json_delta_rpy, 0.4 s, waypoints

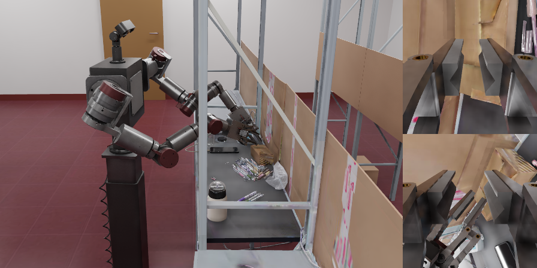R 580 79 165, 65 61 -46, -30 -35 -89, 28. L 598 187 107, 60 -6 -80, -78 -26 -57, 15. Camera 519 -1775 855, -10 93 -34, 99 11 0

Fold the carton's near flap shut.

{"right": {"position": {"x": -9.1, "y": -9.0, "z": 16.0}, "rotation": {"roll": -0.2, "pitch": 0.1, "yaw": -0.3}, "grip": 0.54}, "left": {"position": {"x": -8.6, "y": 5.1, "z": 22.0}, "rotation": {"roll": -0.1, "pitch": 0.1, "yaw": -0.2}, "grip": 0.55}}
